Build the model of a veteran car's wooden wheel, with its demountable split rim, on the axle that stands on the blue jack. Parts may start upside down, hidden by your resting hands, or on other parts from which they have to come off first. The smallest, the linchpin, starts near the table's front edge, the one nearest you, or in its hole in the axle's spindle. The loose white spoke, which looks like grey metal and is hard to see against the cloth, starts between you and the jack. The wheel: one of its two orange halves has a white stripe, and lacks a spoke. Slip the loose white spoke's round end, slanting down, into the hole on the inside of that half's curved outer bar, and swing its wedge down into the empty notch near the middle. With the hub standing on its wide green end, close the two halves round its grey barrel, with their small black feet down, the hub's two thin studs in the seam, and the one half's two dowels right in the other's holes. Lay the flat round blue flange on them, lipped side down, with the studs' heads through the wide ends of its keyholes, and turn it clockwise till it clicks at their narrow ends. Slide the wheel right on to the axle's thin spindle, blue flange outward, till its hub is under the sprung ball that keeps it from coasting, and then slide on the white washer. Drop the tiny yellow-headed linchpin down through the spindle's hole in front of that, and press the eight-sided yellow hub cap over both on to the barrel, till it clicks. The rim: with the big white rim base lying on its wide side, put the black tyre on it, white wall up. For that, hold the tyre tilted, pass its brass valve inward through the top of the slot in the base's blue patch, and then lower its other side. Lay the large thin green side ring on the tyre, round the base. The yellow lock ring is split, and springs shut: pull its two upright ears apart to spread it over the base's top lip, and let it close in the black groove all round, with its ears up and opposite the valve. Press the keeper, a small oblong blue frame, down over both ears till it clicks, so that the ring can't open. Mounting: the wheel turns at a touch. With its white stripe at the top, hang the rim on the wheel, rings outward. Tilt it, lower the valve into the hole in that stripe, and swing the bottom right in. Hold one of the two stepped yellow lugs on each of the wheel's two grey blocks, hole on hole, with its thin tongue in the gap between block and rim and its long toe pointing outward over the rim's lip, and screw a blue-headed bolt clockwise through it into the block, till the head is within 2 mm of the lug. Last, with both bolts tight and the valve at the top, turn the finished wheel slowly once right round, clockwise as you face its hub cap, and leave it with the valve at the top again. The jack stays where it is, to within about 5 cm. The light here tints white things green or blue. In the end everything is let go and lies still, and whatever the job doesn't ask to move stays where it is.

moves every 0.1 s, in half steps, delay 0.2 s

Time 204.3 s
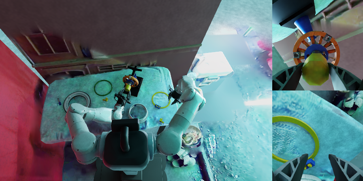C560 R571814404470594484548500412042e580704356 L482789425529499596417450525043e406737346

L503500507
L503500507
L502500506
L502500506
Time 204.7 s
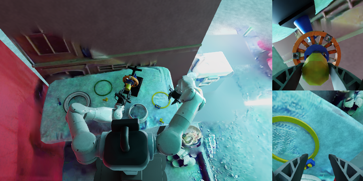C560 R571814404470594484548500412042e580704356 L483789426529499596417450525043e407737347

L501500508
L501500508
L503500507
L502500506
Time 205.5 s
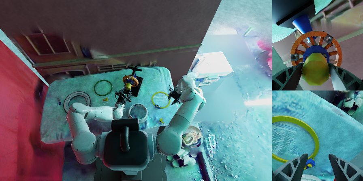C560 R571814404470594484548500412042e580704356 L484789429529499596417450525043e408738347

L503500507
L503500507
L501500508
L500500506
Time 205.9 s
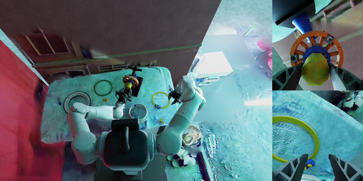C560 R571814404470594484548500412042e580704356 L484789430529499596417450525043e409738348

hold
hold
hold
hold
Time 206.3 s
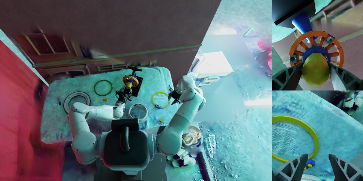C560 R571814404470594484548500412042e580704356 L484789431529499596417450525043e409738348

L501500504
L502500506
L501500504
L502500506
L503500507
L501500504
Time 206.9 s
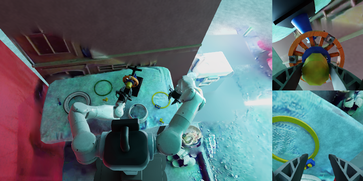C560 R571814404470594484548500412042e580704356 L485789432529499596417450525043e410738348

L501500504
L502500506
L500500506
L500500506
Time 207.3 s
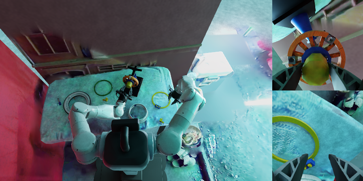C560 R571814404470594484548500412042e580704356 L485789433529499596417450525043e410738348

L500500504
L500500504
L500500504
L500500504
L500500504
L500500504
L500500504
L500500504501500502514
L500500504501500502508
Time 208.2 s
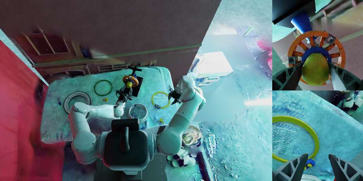C560 R571814404470594484548500412042e580704356 L485789433529499596417450525043e410738348

hold
hold
hold
hold
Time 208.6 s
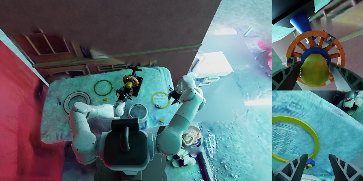C560 R571814404470594484548500412042e580704356 L485789434529499596417450525051e411738349

hold
L498500488
L494500479
L494502485
L494502485
L492500479
L490502478
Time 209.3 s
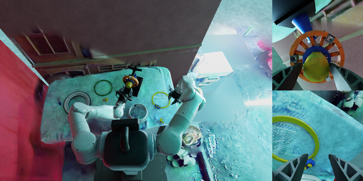C560 R571814404470594484548500412042e580704356 L485789431529499596417450525051e409738348

L493502481
L494502483
L493502488
L493502488
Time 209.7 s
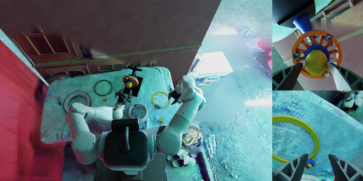C560 R571814404470594484548500412042e580704356 L484789427529499596417450525051e408737347

L492502486
L492504486
L493504488
L496504489
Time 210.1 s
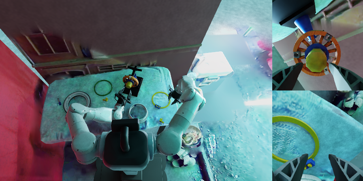C560 R571814404470594484548500412042e580704356 L483789425529499596417450525051e406737347

L496502489
L494502489
L495504491
L495504491
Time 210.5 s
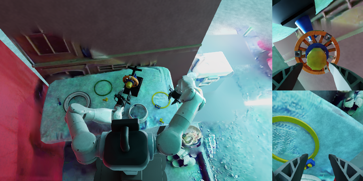C560 R571814404470594484548500412042e580704356 L482789423529499596417450525051e406737346

L494504489
L494502489
L495502491
L495502491
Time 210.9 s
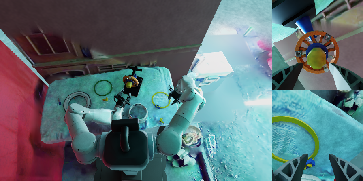C560 R571814404470594484548500412042e580704356 L482789422529499596417450525051e405737346

L495502491e489510487
L494504489e489512487
L495504491
L499502496
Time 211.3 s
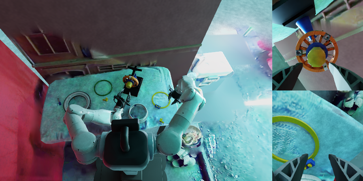C560 R571814404470594484548500412042e580704356 L481789420529499596417449525051e404738344

hold
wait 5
L499478479
L500456460
L507446450
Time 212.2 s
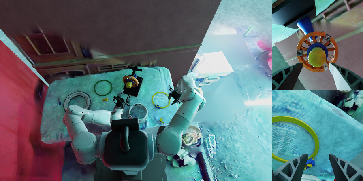C560 R571814404470594484548500412042e580704356 L481789418529499596417449524051e402738343

L509446450
L509448450
L507448450e469498475
L506468470e479504478
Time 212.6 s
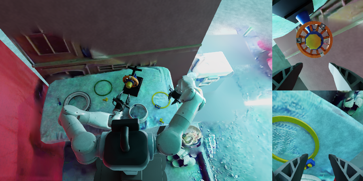C560 R571814404470594484548500412042e580704356 L481779409528499596417449524051e397735341

L505492490
hold
hold
L498502501497500499500e500502500
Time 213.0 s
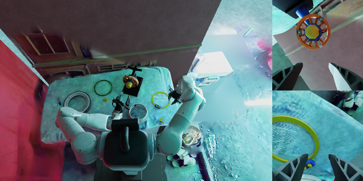C560 R571814404470594484548500412042e580704356 L482773404529499596417449524051e394734339

L493504509497496497500e499502498
L484506521495492493500e501506497
L475510531492486490500e500508496
L467512538489482487500e499510492
L457514544486480486500e496512491
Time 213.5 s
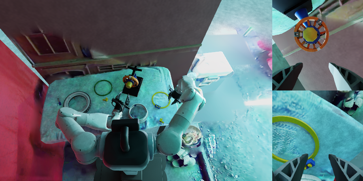C560 R571814404470594484548500412042e580704356 L479774407524501597415453522051e394735338

L446518550485476482500e496512489
L435520554483472479500e498514488
L426524554482468475500e497516486
L415526553480464471500e496518484
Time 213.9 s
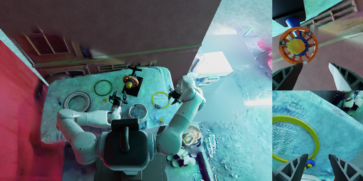C560 R571814404470594484548500412042e580704356 L469778417509510599407466512051e393738336

L408532550479462467500e496518482
L397534545480460465500e495518481
L391540539481456460500e494518479
L384544531482452458500e496520478
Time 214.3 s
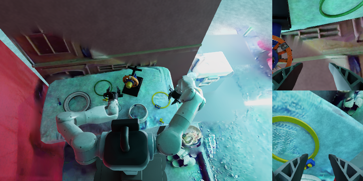C560 R571814404470594484548500412042e580704356 L451784428487526596401488489051e392741333

L381546519482450453500e493518477
L378548510483450451500e492516473
L379548501485448450500e492516473
L379550490487444447500e492516473
